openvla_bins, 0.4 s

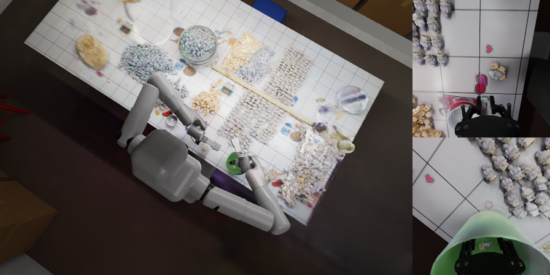R 193 161 1250, -6 8 99, 98 -20 8, 45. L -35 10 1250, 9 15 99, -49 87 -9, 19. Camera 1303, 0 -13 -99

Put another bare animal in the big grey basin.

128 128 128 128 128 128 168 124 82 126 131 137 105 0
